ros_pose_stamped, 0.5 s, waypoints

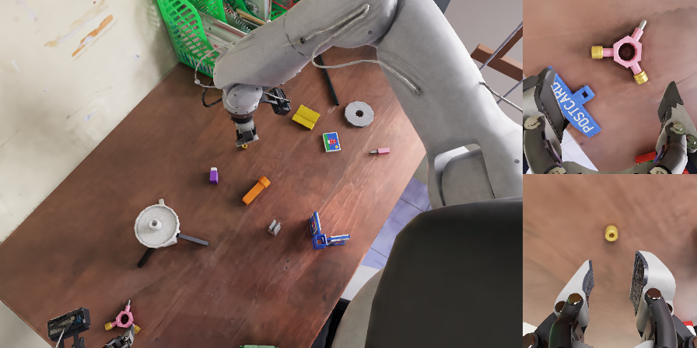R 417 -407 75, 0 0 -100, -64 77 0, 36. L 518 154 75, 35 -33 -88, -73 -69 -3, 89. Camera 229 -14 903, 12 -34 -93, -94 -34 0
right_pose: {position: {x: 0.4172, y: -0.4065, z: 0.0748}, orientation: {x: 0.341, y: -0.940, z: 0.001, w: 0.002}}
right_gripper: {position: 0.0360}
left_pose: {position: {x: 0.5183, y: 0.1545, z: 0.0746}, orientation: {x: 0.889, y: -0.387, z: 0.232, w: 0.085}}
left_gripper: {position: 0.0888}

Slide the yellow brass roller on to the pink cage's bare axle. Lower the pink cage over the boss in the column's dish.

right_pose: {position: {x: 0.4195, y: -0.4064, z: 0.0136}, orientation: {x: 0.341, y: -0.940, z: 0.000, w: 0.001}}
right_gripper: {position: 0.0387}
left_pose: {position: {x: 0.5377, y: 0.1297, z: 0.0190}, orientation: {x: 0.890, y: -0.386, z: 0.228, w: 0.088}}
left_gripper: {position: 0.0848}
